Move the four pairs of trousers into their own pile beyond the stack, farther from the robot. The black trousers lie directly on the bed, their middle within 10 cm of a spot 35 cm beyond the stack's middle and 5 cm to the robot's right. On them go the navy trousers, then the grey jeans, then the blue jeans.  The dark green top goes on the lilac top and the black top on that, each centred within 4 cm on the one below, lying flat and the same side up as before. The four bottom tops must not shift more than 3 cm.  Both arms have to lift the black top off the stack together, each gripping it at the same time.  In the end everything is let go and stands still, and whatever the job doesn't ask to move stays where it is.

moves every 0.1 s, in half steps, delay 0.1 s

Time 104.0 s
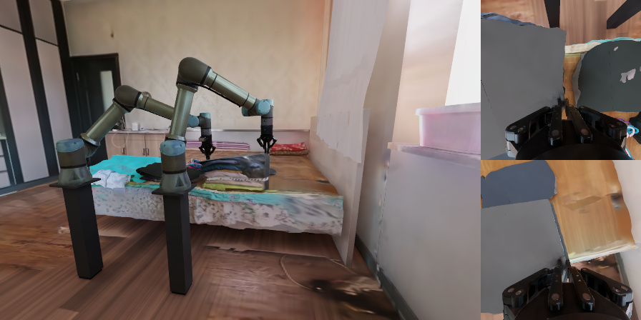C510 R547543571504599511592500461012 L445562614502600508404500526010

hold
hold
R498472500 L503462497
R494444501 L505426497
R492424502 L507400496
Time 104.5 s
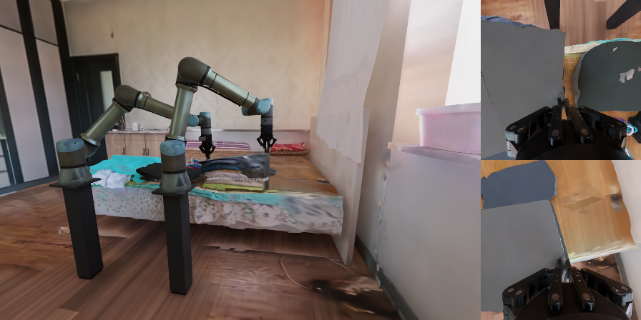C510 R547539571505599511592500461012 L445556614502600508404500526010

R491424504 L509400496
R495452503 L505436497
R498478500 L502472500
hold
hold
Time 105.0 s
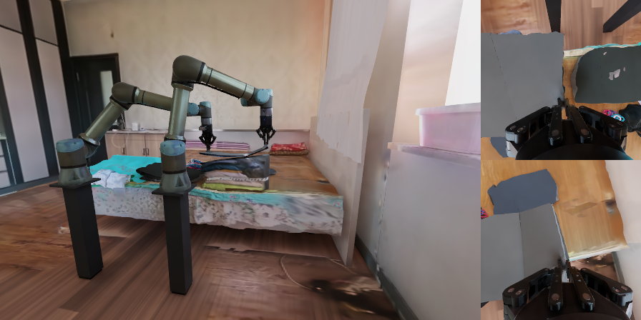C510 R546529572504599511592500461012 L446544613502600508404500527010

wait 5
R505502511 L502500510500498498491
R510502522 L507498519499498496491
R514504532500498498490 L509498527499498494491
R514504532 L508502525500498494491
R512504532 L508504525500498494491
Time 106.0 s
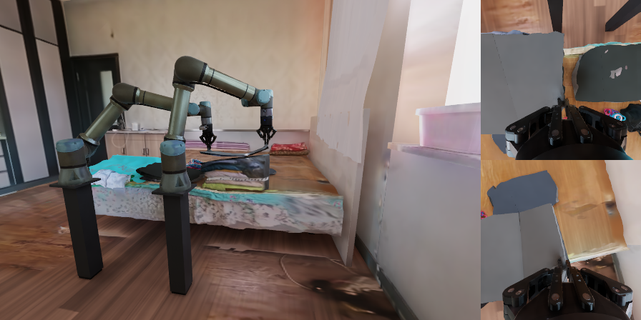C510 R548530576505599511592499462012 L447543617505600508403503525010

R512504532 L508504525500498494491
R512504532500498500490 L508504525499498494491
R512504532 L508502525499498494491
R508504523 L507502519
R508504523500498500490 L507502519501498496491
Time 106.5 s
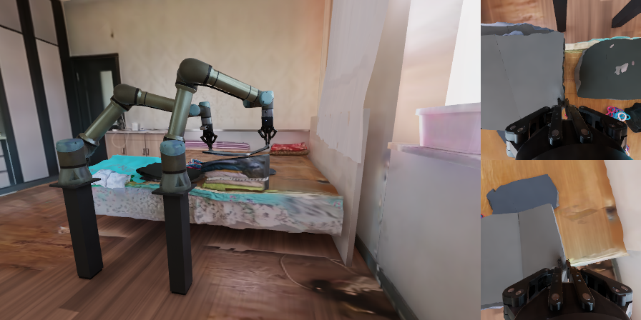C510 R550530583505599511593499463012 L449543622510599508403508524010

R510504524 L509502518501498496491
R512504532 L508502525500496494491
R512504532500498500490 L508504525499498494491
R512504532 L509504527499498494491
R512504530500496500490 L511504526499498494491
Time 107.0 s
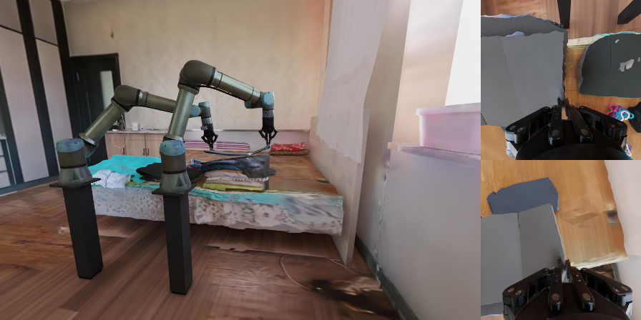C510 R553531590506599511593499464012 L451543627514599508403512522010

R510506531 L510502524500498494491
R510506531 L508502525500498494491
R508504523500498500490 L507502519
R510504522 L507504519499498496491
R511504526 L507502521499498496491
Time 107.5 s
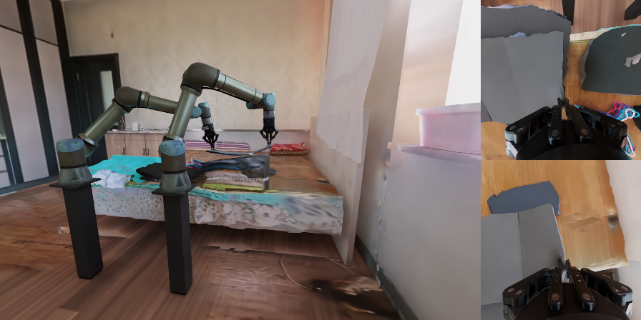C510 R555531595506599511594498466012 L452543631518598509403515521010

R512506532501498498490 L508502525500498494491
R510506532 L508502525500498494491
R512504532 L510504524500498494491
R510504532500498500490 L508506525499498494491
R512504530 L510502524499498494491
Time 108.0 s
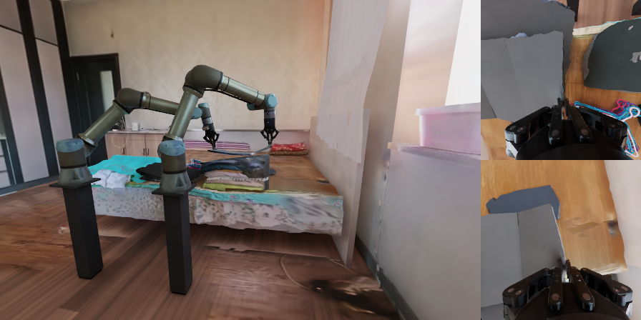C510 R557532602507599512594497467012 L454542637522597509404520519010

R510506531 L508502525499498494490
R508506523 L507502519
R508504523500498500490 L507504519501498496490
R511504526 L509502520500498494490
R512504532 L508504525500498494490
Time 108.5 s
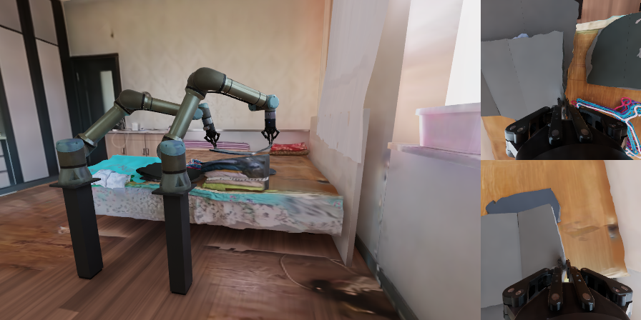C510 R559532608507599512595497468012 L456542641526596510405524517010

R510506532500498500490 L508502525499498494490
R510506531 L508502525499498494490
R510506532500496500490 L510502524499498494490
R512506532 L510504524500498494490
R512506532 L510504524500498494490
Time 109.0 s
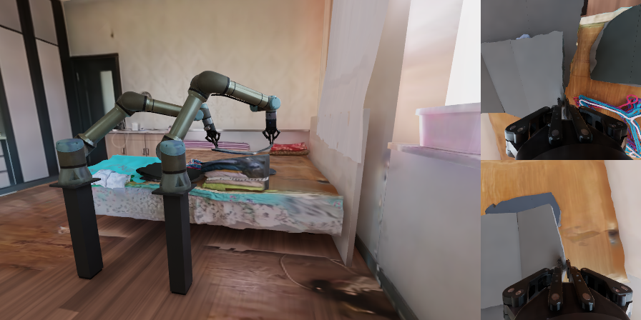C510 R562533615507599513595497470012 L458542646530595510405529516011

R508506523 L507502519
R505504521500498498490 L507502519499498496490
R508504525 L507502521499498494490
R512506532 L508504525500498494490
R512506532500498500490 L508502525500498494490
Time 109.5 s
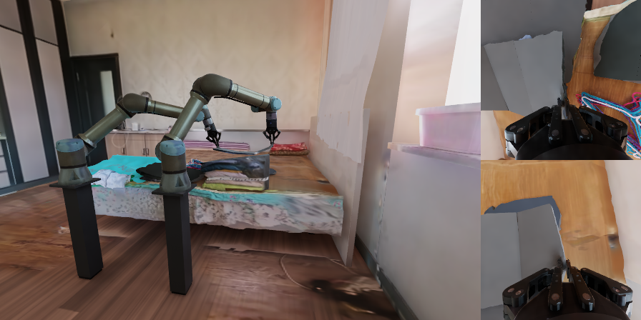C510 R564534621508599513596496471012 L459542651535593510407533514011

R510506531 L510502524500498494490
R510506532 L511502526499498494490
R510506532500498500490 L511504526499498494490
R510506532 L508504525499498494490
R508506523 L506504517
